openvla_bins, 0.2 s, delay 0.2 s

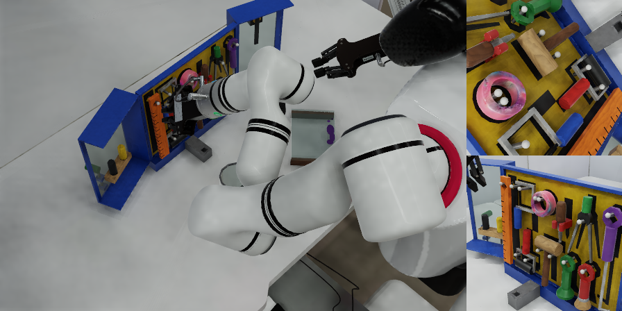R 176 -180 1246, -91 30 30, -6 -80 60, 22. L -117 -73 1107, -58 10 81, 5 99 -9, 10. Camera 1050, 0 -60 -80

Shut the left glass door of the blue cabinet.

128 128 128 128 128 128 87 113 126 118 152 127 82 29
